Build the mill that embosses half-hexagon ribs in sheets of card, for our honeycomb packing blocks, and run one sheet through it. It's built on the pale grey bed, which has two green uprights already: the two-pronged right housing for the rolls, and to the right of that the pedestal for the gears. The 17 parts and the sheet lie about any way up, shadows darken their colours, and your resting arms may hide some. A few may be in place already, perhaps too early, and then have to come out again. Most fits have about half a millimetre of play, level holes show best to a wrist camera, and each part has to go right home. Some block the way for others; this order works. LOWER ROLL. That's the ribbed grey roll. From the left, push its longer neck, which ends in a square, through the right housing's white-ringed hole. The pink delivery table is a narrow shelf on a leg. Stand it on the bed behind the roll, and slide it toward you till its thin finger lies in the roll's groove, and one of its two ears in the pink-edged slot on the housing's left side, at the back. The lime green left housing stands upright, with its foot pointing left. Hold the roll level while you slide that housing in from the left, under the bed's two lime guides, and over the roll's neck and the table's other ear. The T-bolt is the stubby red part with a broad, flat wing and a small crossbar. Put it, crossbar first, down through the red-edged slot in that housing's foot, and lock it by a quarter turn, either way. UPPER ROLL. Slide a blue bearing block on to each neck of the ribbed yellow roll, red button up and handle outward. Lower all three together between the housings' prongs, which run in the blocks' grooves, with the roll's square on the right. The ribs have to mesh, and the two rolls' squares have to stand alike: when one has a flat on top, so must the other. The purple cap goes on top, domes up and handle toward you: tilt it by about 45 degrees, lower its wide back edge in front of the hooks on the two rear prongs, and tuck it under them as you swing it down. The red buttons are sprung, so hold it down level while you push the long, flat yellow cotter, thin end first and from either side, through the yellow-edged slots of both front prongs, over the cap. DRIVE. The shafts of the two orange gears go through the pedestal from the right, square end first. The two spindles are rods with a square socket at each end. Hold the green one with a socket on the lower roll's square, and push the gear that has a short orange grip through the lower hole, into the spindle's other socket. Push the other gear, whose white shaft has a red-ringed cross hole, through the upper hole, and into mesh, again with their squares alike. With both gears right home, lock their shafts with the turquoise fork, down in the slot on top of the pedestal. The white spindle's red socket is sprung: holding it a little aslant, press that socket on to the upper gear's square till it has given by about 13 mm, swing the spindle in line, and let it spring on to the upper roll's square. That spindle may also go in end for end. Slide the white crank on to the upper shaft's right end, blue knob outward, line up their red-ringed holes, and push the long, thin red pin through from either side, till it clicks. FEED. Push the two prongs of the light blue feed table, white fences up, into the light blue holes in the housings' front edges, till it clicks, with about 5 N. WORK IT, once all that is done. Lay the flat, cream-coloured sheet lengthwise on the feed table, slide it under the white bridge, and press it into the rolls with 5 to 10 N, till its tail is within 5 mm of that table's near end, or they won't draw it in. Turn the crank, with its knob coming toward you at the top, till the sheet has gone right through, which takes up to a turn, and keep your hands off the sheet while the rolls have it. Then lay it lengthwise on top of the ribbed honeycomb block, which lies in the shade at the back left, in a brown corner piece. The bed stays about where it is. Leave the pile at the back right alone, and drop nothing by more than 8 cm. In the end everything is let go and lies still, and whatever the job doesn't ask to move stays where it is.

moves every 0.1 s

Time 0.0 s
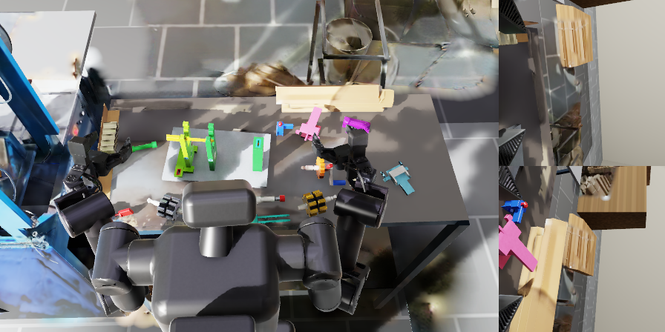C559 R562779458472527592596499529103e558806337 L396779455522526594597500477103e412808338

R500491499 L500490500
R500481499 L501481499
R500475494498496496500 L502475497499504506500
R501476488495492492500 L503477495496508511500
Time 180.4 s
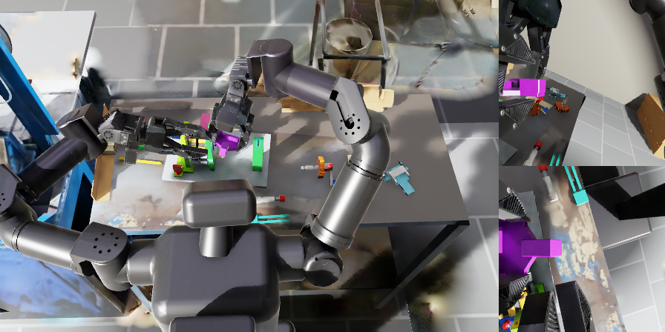C559 R483760426481597484405486528063e560683387 L473746419596528494472587459043e357740365

R494496499
R494496499
R493495498500500501490
R493495498
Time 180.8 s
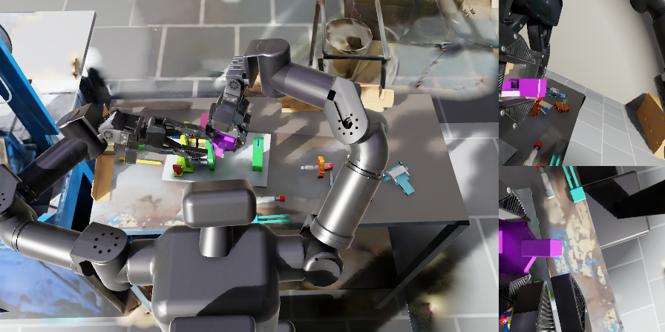C559 R481759425481597483405486529063e558683387 L473746419596528494472587459043e357740365

R496496499
R498497500
R499498501
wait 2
L503502500
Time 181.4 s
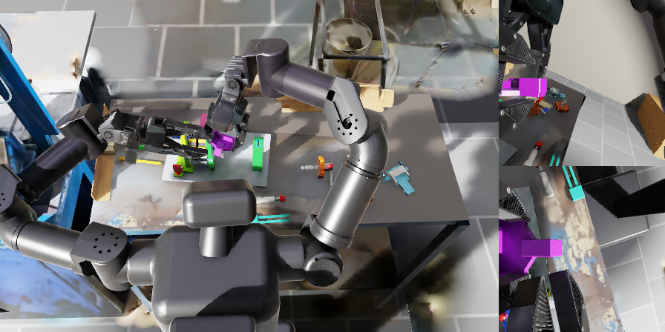C559 R480758425481597484405486529063e558683387 L473746419596528494472587459043e357740365

L506505499500500499500
L511508497
L512509496500501499500
L509506497
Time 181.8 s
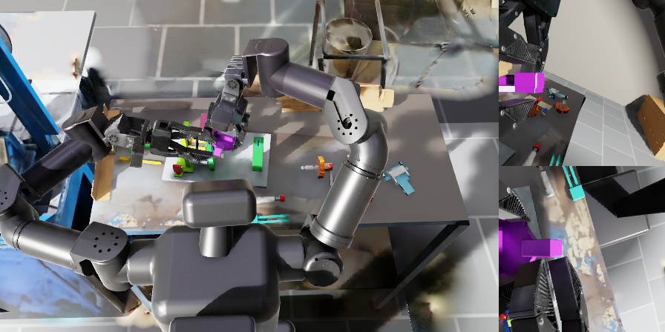C559 R480758425480597484405486529063e558683387 L477749418596526494474588460043e358741366

L508504498
L509502499
L509502499
L509502499
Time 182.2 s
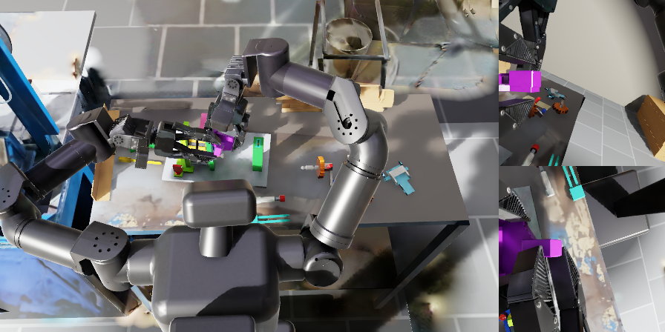C559 R480758425480597484405486529063e558682387 L480750418596526494474588460043e358741367

L506502499
L506502498
L507502499
L507501499
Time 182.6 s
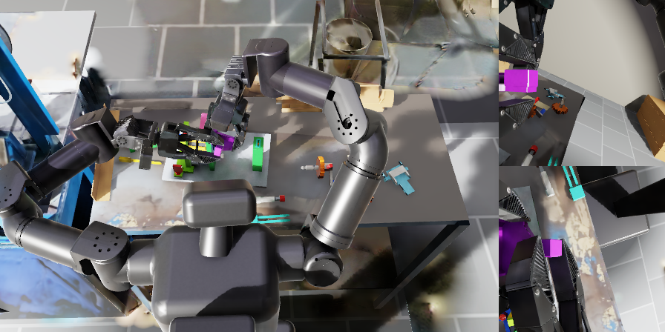C559 R480758425480597484405486529063e558682387 L482750417596526494474588460043e359742368

L504501499500500499468
L502500499500500499468
L501501499500500500475
L500500500500500500486
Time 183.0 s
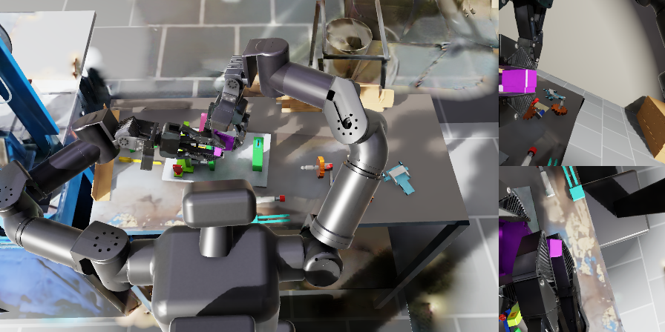C559 R480758425480597484405486529063e558682387 L482751417597525494474588460026e359742369

L500500500500500500486
L500500500500500500486
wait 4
R500500500500500501519
R500500500500500501519
R501500500499500500517
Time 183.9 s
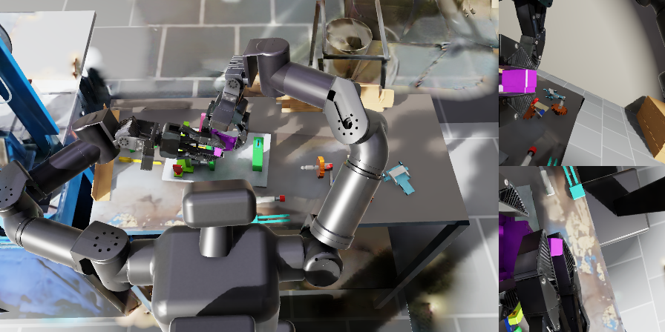C559 R480758425480597484405485529077e558683387 L482751417596526494474588459026e359742369

R501501499499500500507
hold
hold
hold
